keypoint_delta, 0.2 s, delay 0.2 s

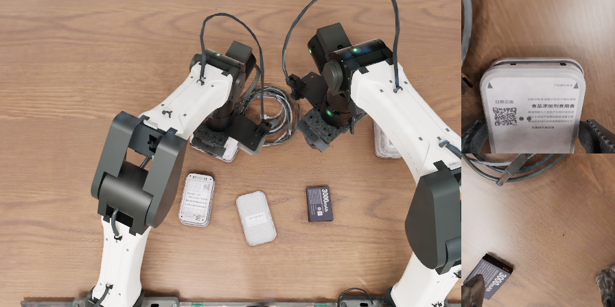R 172 781 314, 0 100 -2, 76 1 65, 79. L -41 862 330, -5 99 -9, -41 -10 -91, 59. Camera 890, -2 95 33, 100 2 0

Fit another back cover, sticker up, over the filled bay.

R500500500504500503497500497 L500502500502499503499499494
